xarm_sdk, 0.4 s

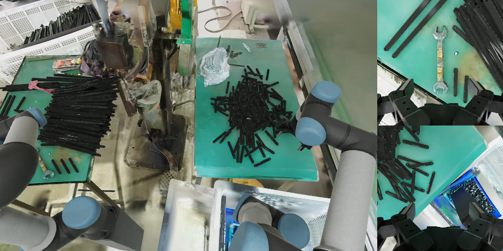R 318 -386 313, -3 -1 -100, -66 -75 2, 85. L 255 771 157, 0 0 -100, 71 -71 0, 85. Camera -148 -15 1101, 54 4 -84, 9 -100 1
right.set_servo_cartesian([317.9, -386.3, 313.5, 178.6, 1.0, -41.6])
right.set_gripper_position(849)
left.set_servo_cartesian([254.7, 770.7, 156.6, 179.9, -0.1, 45.1])
left.set_gripper_position(846)

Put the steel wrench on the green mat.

finish()
